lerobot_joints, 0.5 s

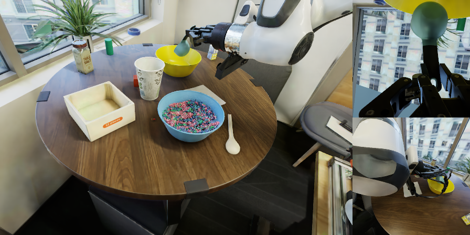R joints -4 4 -1 -123 -148 151 144, 704 -86 172, 92 -34 -22, 31 94 -16, 23. Camera 421 514 392, 33 -66 -67, -85 -52 10
{"j1.pos": -3.6, "j2.pos": 4.0, "j3.pos": -1.2, "j4.pos": -122.8, "j5.pos": -148.1, "j6.pos": 151.3, "j7.pos": 144.2, "grip.pos": 26}

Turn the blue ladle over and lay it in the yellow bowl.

{"j1.pos": -3.6, "j2.pos": 5.1, "j3.pos": -1.1, "j4.pos": -122.1, "j5.pos": -148.9, "j6.pos": 149.6, "j7.pos": 144.7, "grip.pos": 0}
